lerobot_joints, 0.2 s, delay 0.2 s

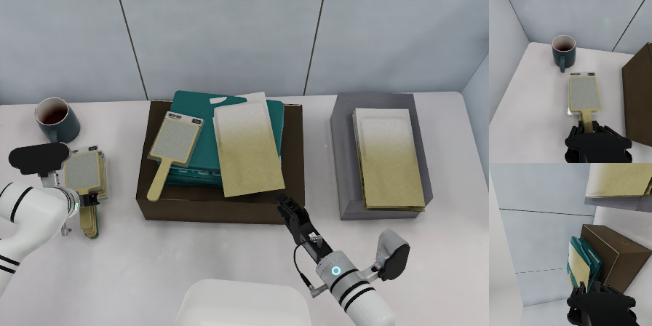R joints -24 103 -133 -113 -38 4 139, 351 -90 201, 84 47 -26, -23 -12 -97, 27. L joints -20 -97 102 90 153 76 -214, 417 318 76, 41 7 -91, 18 -98 0, 24. Camera -1 -3 1030, 47 -2 -88, -2 -100 1
{"right_j1.pos": -23.7, "right_j2.pos": 103.2, "right_j3.pos": -133.2, "right_j4.pos": -112.7, "right_j5.pos": -37.7, "right_j6.pos": 3.8, "right_j7.pos": 139.4, "right_grip.pos": 43, "left_j1.pos": -19.6, "left_j2.pos": -96.7, "left_j3.pos": 101.8, "left_j4.pos": 90.4, "left_j5.pos": 152.7, "left_j6.pos": 76.4, "left_j7.pos": -213.8, "left_grip.pos": 38}

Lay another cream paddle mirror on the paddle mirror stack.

{"right_j1.pos": -23.7, "right_j2.pos": 105.2, "right_j3.pos": -133.1, "right_j4.pos": -110.9, "right_j5.pos": -38.6, "right_j6.pos": 1.4, "right_j7.pos": 138.7, "right_grip.pos": 43, "left_j1.pos": -19.5, "left_j2.pos": -96.7, "left_j3.pos": 101.8, "left_j4.pos": 90.4, "left_j5.pos": 152.7, "left_j6.pos": 76.3, "left_j7.pos": -213.7, "left_grip.pos": 17}
